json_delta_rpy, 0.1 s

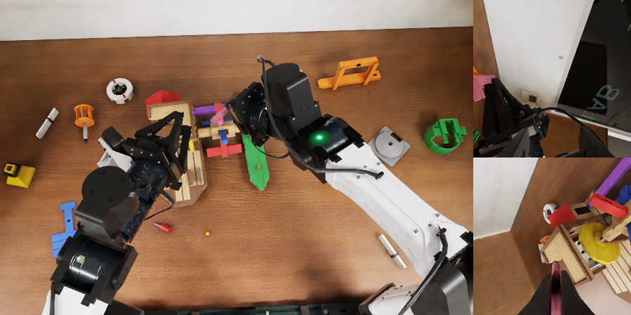R 389 21 254, 56 57 -60, -42 -43 -80, 6. L 306 110 349, 89 -43 -15, 23 15 96, 34. Camera 19 32 914, 37 -2 -93, -4 -100 0

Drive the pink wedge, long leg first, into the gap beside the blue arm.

{"right": {"position": {"x": 4.1, "y": 5.2, "z": 9.6}, "rotation": {"roll": 1.9, "pitch": -1.6, "yaw": 0.1}, "grip": 0.00}, "left": {"position": {"x": 3.6, "y": -2.0, "z": 2.7}, "rotation": {"roll": -0.5, "pitch": -0.5, "yaw": 0.0}, "grip": 0.37}}
